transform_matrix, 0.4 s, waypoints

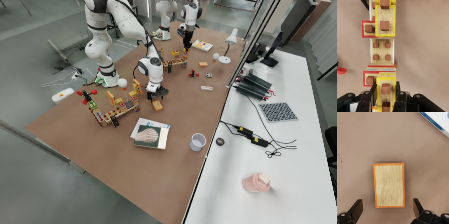R 498 -563 60, 0 0 -100, -62 -79 0, 85. L 465 71 183, -1 0 -100, -78 63 1, 32. Camera 865 -1173 860, -23 55 -80, 89 46 6
right matrix: 0.785 -0.619 -0.002 0.498 -0.619 -0.785 0.003 -0.563 -0.004 -0.001 -1.000 0.060; gripper: 0.085
left matrix: -0.628 -0.778 -0.010 0.465 -0.778 0.628 0.005 0.071 0.002 0.011 -1.000 0.183; gripper: 0.032

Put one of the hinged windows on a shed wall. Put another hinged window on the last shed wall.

right matrix: 0.785 -0.620 -0.002 0.498 -0.620 -0.785 0.003 -0.563 -0.004 -0.001 -1.000 0.060
left matrix: -0.629 -0.778 -0.008 0.467 -0.778 0.629 0.002 0.069 0.003 0.007 -1.000 0.176; gripper: 0.000
